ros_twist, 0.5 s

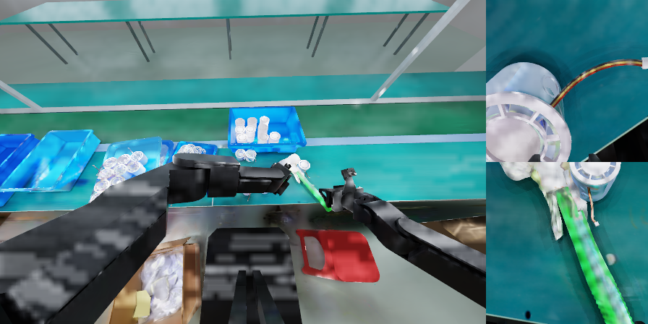R 380 -298 183, 63 12 -77, 17 -98 -1, 58. L 425 -101 77, 1 3 -100, -68 -74 -2, 22. Base. Camera 215 24 692, 50 1 -87, -1 -100 -1

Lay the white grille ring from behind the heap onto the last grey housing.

right_twist: {linear: {x: 0.000, y: 0.000, z: 0.000}, angular: {x: 0.00, y: 0.00, z: 0.00}}
right_gripper: {position: 0.058}
left_twist: {linear: {x: 0.015, y: 0.070, z: 0.126}, angular: {x: -0.17, y: -0.31, z: 0.22}}
left_gripper: {position: 0.038}
cmd_vel: {linear: {x: 0.000, y: 0.000}, angular: {z: -0.002}}
